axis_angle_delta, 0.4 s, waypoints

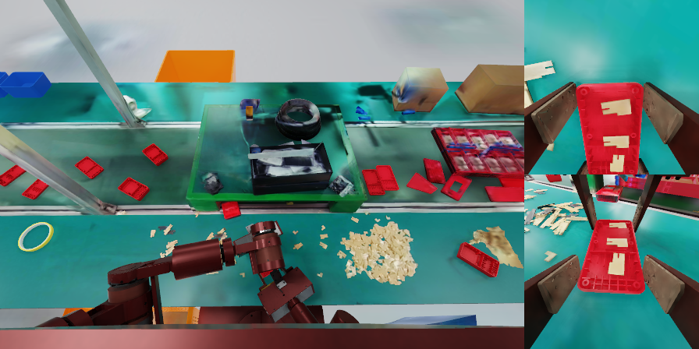R 224 -24 20, 72 44 -54, 52 -85 0, 61. L 306 21 17, 16 9 -98, 45 -89 -1, 61. Base. Head 0 57. Camera 82 1 798, 54 0 -84, 0 -100 0

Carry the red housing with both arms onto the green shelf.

right position: 1.2 1.0 1.7; rotation: -0.05 0.02 1.00 1.1; gripper: 5.6
left position: 1.1 1.2 1.7; rotation: 0.04 -0.21 0.98 1.1; gripper: 5.6
base: 0.0 0.0 0.0
head: 0.0 -0.1
